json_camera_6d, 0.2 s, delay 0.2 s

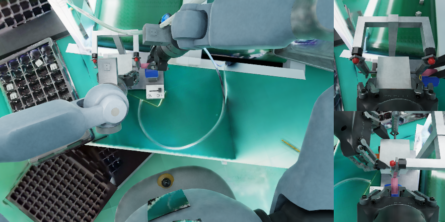R -54 -135 1042, -37 17 91, -3 -98 17, 15. L -138 -116 1043, -2 -35 94, 100 -3 1, 72. Camera 1129, 0 -18 -98
{"right": {"position": [-0.054, -0.135, 1.042], "rotation": [-0.927, -0.034, -0.375, -0.034, -0.985, 0.171], "gripper": 0.015}, "left": {"position": [-0.138, -0.116, 1.043], "rotation": [-0.028, -0.936, -0.350, 0.999, -0.032, 0.008], "gripper": 0.072}}

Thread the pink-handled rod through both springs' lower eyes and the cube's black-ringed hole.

{"right": {"position": [-0.054, -0.134, 1.046], "rotation": [-0.926, -0.034, -0.376, -0.034, -0.984, 0.172], "gripper": 0.000}, "left": {"position": [-0.138, -0.115, 1.047], "rotation": [-0.028, -0.936, -0.350, 0.999, -0.033, 0.008], "gripper": 0.060}}
